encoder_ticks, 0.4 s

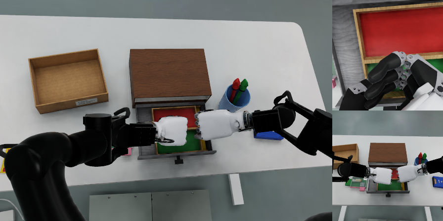R joints 68 -27 0 67 -145 -19 38, 384 -78 49, -14 -1 -99, -7 100 0, 27, tips -45 123 183, -47 171 203, -49 123 148, -68 130 138, -87 137 128. L joints -80 19 28 -78 126 20 -7, 368 43 42, 0 -1 -100, 1 -100 1, 0, tips 37 122 188, 39 159 197, 43 125 148, 65 130 140, 85 134 133. Camera 136 203 911, 34 -17 -92, -4 -99 17
2819,1746,2052,2815,401,1837,2480,27,-45,123,183,-47,171,203,-49,123,148,-68,130,138,-87,137,128,1143,2265,2366,1164,3485,2273,1969,0,37,122,188,39,159,197,43,125,148,65,130,140,85,134,133

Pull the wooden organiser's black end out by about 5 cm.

2838,1751,2018,2804,415,1814,2469,19,-45,123,183,-48,167,202,-49,123,148,-68,130,138,-87,137,128,1159,2266,2374,1175,3499,2288,1974,0,37,122,188,39,159,197,43,125,148,65,130,140,85,134,133
